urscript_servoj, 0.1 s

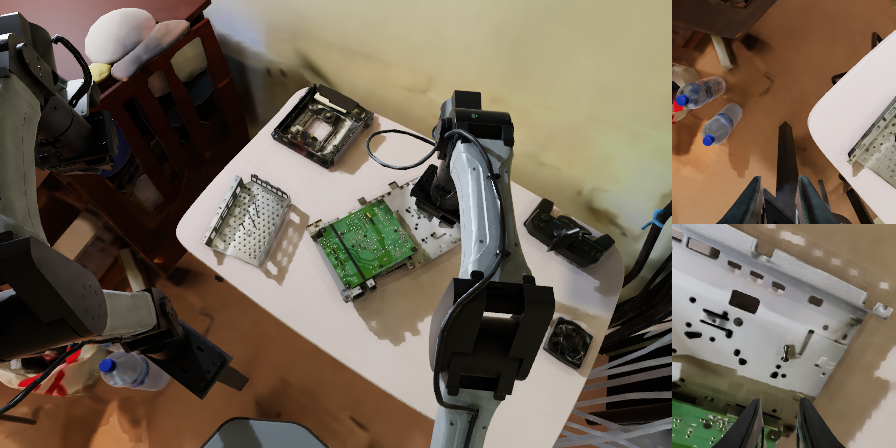R joints 28 136 129 -82 1 30, 413 -34 96, 2 -1 -100, -5 -100 1, 19. L joints 51 76 77 -81 1 3, 155 431 211, 13 14 -98, 74 -68 0, 18. Camera 34 -71 789, 36 23 -90, 54 -84 0
servoj([0.4833, 2.3773, 2.2520, -1.4316, 0.0179, 0.5283]) # right
rq_move(206) # right
servoj([0.8919, 1.3186, 1.3466, -1.4132, 0.0122, 0.0577]) # left
rq_move(207) # left

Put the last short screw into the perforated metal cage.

servoj([0.4734, 2.3899, 2.2231, -1.4094, 0.0014, 0.5684]) # right
rq_move(205) # right
